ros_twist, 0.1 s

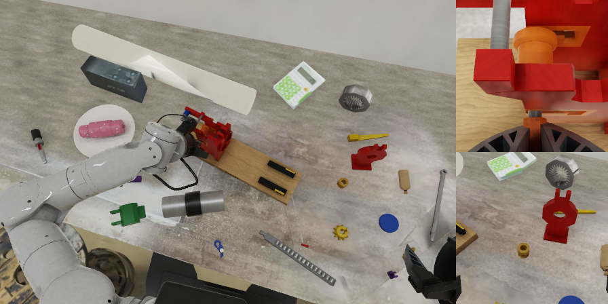R 261 -413 302, 76 31 -58, 38 -92 1, 89. L 468 158 93, 48 -13 -87, -26 -96 -1, 13. Camera 105 -29 965, 38 9 -92, 23 -97 0

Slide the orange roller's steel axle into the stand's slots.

right_twist: {linear: {x: 0.000, y: 0.000, z: 0.000}, angular: {x: 0.00, y: 0.00, z: 0.00}}
right_gripper: {position: 0.089}
left_twist: {linear: {x: -0.013, y: -0.053, z: 0.006}, angular: {x: 0.02, y: 0.08, z: -0.04}}
left_gripper: {position: 0.000}
